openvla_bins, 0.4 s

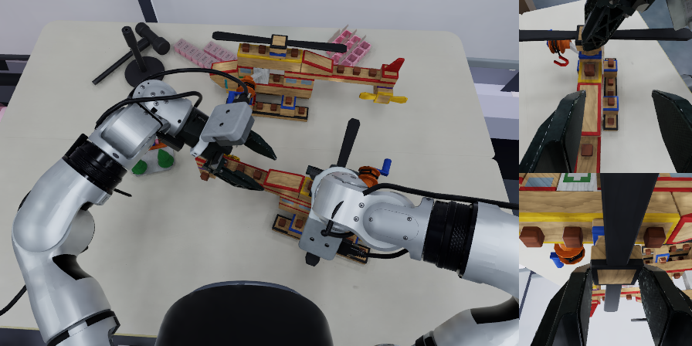R 115 19 543, 18 -4 98, -94 -31 16, 31. L 6 -4 514, 81 49 33, -35 85 -39, 49. Camera 700, 0 -42 -91

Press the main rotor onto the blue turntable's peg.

128 132 133 126 128 128 0 128 128 128 128 128 128 153
